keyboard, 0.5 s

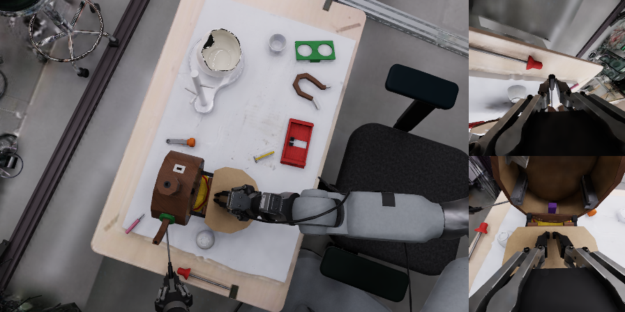R -38 954 13, -71 70 13, 18 0 98, 20. L -168 983 -196, -24 84 49, -97 -20 -13, 12. Camera 1037, 1 99 13, 100 -1 0

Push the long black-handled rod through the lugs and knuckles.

R> x20 L> d10 r7 s7 k1 e13 j2 x12
